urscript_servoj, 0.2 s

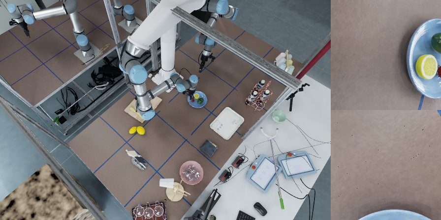R joints 24 -51 102 -99 106 196, 350 -65 108, 0 0 -100, -82 57 0, 43. L joints -16 -86 -126 -135 -94 -103, 254 204 182, 18 -51 -84, 29 -79 54, 51. Camera 901 -1022 1939, -31 33 -89, 74 68 0
servoj([0.4205, -0.8842, 1.7828, -1.7318, 1.8539, 3.4203]) # right
rq_move(130) # right
servoj([-0.2763, -1.5003, -2.2065, -2.3600, -1.6429, -1.7956]) # left
rq_move(107) # left

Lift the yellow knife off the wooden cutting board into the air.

servoj([0.3911, -1.1373, 2.0504, -1.7391, 1.8342, 3.6518]) # right
rq_move(129) # right
rq_move(108) # left
